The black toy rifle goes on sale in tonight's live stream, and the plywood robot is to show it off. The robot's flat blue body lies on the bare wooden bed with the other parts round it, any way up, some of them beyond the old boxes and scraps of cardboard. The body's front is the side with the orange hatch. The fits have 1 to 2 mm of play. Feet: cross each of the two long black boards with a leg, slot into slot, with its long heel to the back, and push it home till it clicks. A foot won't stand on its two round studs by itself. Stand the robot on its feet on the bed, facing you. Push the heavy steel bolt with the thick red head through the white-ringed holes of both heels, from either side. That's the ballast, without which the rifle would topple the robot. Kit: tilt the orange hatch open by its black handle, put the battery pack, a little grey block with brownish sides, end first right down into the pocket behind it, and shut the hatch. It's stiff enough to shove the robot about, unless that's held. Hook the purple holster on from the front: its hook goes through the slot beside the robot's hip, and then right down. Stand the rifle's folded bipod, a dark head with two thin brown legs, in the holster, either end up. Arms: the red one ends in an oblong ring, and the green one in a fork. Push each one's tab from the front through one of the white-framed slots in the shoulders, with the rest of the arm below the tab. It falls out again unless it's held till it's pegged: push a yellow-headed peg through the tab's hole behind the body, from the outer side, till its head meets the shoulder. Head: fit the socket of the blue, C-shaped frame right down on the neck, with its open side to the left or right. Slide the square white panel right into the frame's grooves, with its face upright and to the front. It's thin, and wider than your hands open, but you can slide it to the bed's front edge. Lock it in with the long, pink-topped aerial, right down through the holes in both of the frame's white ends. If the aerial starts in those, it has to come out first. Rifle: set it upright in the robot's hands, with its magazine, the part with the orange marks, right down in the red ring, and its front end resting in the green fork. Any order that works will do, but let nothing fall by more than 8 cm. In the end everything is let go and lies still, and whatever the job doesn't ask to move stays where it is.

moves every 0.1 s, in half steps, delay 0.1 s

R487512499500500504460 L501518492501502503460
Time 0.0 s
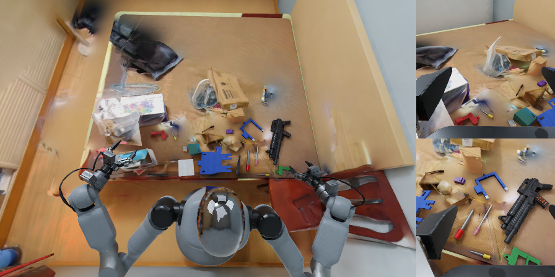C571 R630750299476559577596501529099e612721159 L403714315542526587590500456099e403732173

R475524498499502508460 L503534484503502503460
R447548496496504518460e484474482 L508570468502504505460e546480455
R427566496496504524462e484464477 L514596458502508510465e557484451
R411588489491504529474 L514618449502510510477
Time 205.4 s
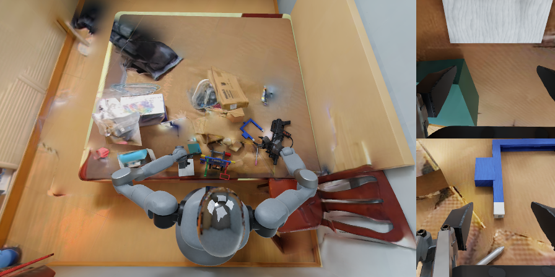C571 R603850367446563556572500569066e632735265 L456851328498599517401500490090e387744267

R500504496
R501504494
R501504494
R502504495
R502506496
R502506496
R502504495
R501504494
R501504494
R502506496
R502506496
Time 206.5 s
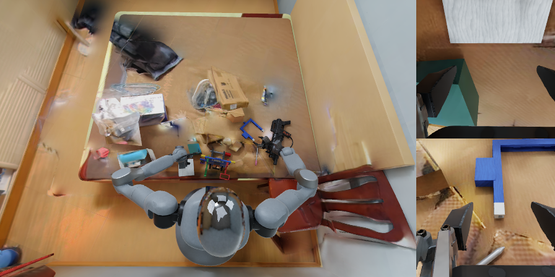C571 R603850367446563556572501569066e632735265 L456851328498599517401500490090e387744267

R502504495
R501504494
R500504496
R502506496
R502506495
R495516502497500501468 L500518500
R487528510497500501468 L500534500
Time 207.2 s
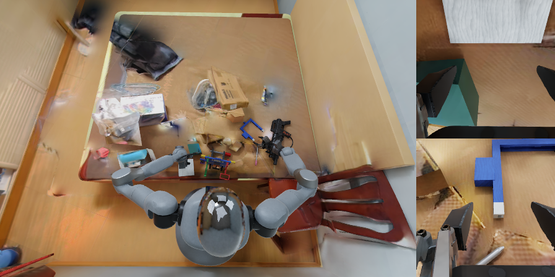C571 R603850368446563556572501569062e631736266 L456851328498598517401500490090e387744267

R481538518498500499478 L497550497
R482542520498500499494 L495556498
R485538519 L495548498
R487534518 L495536496
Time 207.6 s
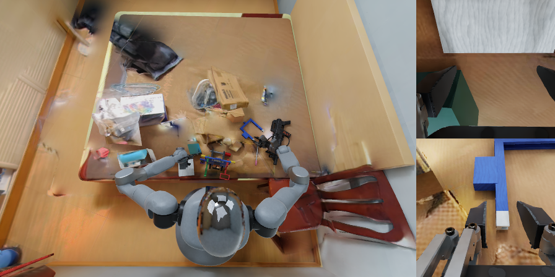C571 R598856372445563555572502570035e624742271 L456860328498598518400500490090e389747268

R492530514 L498518499
R491526511 L498506499
R498516504
R503508499 Le504508495
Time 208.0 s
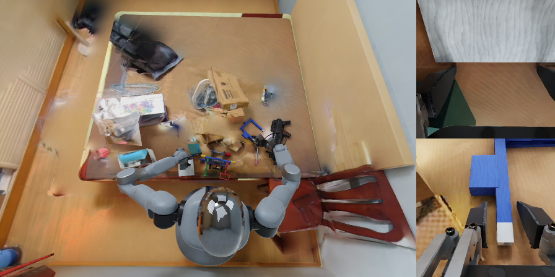C571 R594861376445563555572501570035e617747275 L456863328498598517401500490090e390748268

R506506496 Le504508495
R504504495
R502504495
R501504494
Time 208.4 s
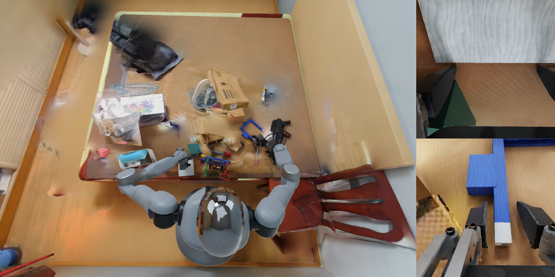C571 R595861376446563555572501569035e617747275 L456863328498599517401500490090e391749267

R501504494
R502506496
R502506496
R502506496
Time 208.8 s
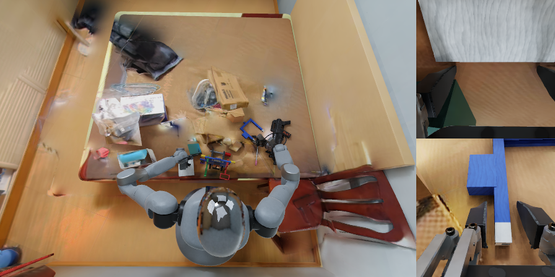C571 R595861376446563555572501569035e617747275 L456863328498599517401500490090e391749267

R501504494
R501504494
R501506494
R502506495
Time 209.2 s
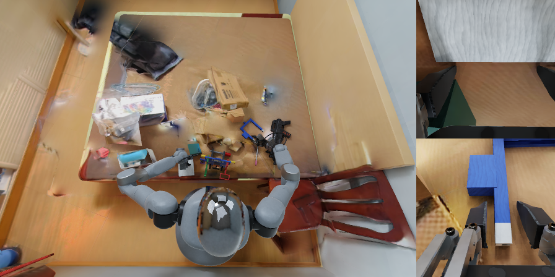C571 R595861376446563555572501569035e617747275 L456863328498599517401500490090e391749267

R502506495
R501506494
R500506496
R500504496
R500504496
R501504494
R501504494
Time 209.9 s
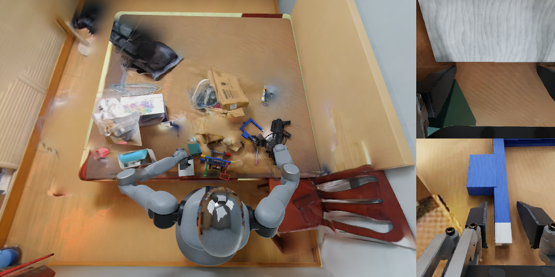C571 R595861376446563555572501569035e617748275 L456863328498599517401500490090e391749267

R502504495
R502506496
R502506496
R500506496
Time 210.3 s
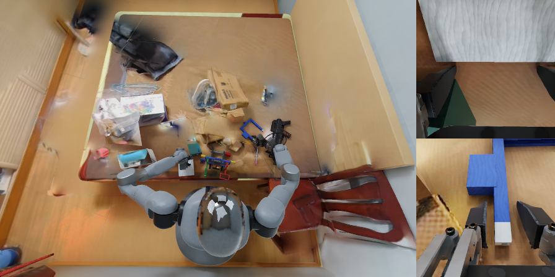C571 R595861376446563555572501569035e617747275 L456863328498599517401500490090e391749267

R501504494
R501504494
R502504495
R502506495
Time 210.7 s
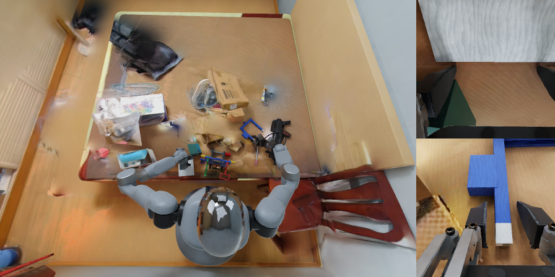C571 R595861376446563555572501569035e617747275 L456863328498599517401500490090e391749267

R502506495
R502506495500502500465 L499502488501494503500
R500506496500500500465 L497504477501490503500
R499506493498500499477 L500504471500486500500
